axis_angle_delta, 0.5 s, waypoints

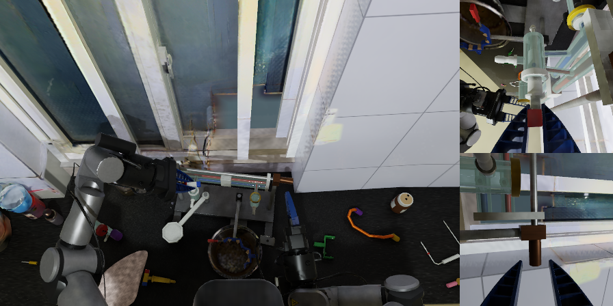R 423 -186 280, 96 14 25, -26 4 97, 31. L 455 99 309, 6 -71 -70, 100 7 2, 13. Camera 45 -24 1316, 45 1 -89, -1 -100 -2

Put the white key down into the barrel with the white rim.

right position: 0.0 0.1 -0.1; gripper: 3.2
left position: 0.0 0.0 -0.7; rotation: 0.02 0.04 -1.00 11.5; gripper: 0.0
